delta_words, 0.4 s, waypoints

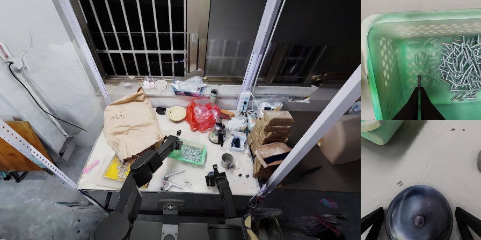R 208 1211 560, -15 74 65, 97 0 23, 93. L -47 1150 762, 11 95 29, 94 0 -35, 3. Camera 1225, -1 74 67, 100 2 0

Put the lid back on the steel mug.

R right 1 down 1 near 1 tipaway 0 close 9 L left 2 down 47 near 1 tipnear 1 ccw 1 tipleft 1 close 3
